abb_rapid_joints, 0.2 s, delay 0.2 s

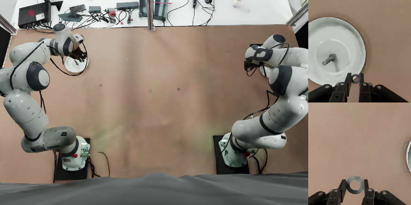R joints -16 15 -2 -130 3 146 -21, 518 -697 105, 2 0 -100, 0 -100 0, 36. L joints 10 26 -11 -111 7 138 -6, 621 528 99, 0 0 -100, 2 -100 0, 18. Camera -143 -3 1309, 33 0 -95, -2 -100 -1
T_ROB_R: MoveAbsJ [-15.7,14.7,-2.3,-129.5,2.6,145.7,-20.9], vmax, fine, tool0;
T_ROB_R: g_MoveTo 36.0;
T_ROB_L: MoveAbsJ [9.8,26.4,-10.8,-111.4,7.5,137.6,-6.3], vmax, fine, tool0;
T_ROB_L: g_MoveTo 18.3;

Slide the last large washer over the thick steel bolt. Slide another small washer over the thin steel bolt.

T_ROB_R: MoveAbsJ [-19.4,20.3,-3.9,-120.0,3.0,140.6,-26.2], vmax, fine, tool0;
T_ROB_R: g_MoveTo 0.0;
T_ROB_L: MoveAbsJ [11.3,27.9,-10.1,-108.5,7.7,136.0,-3.7], vmax, fine, tool0;
T_ROB_L: g_MoveTo 0.0;
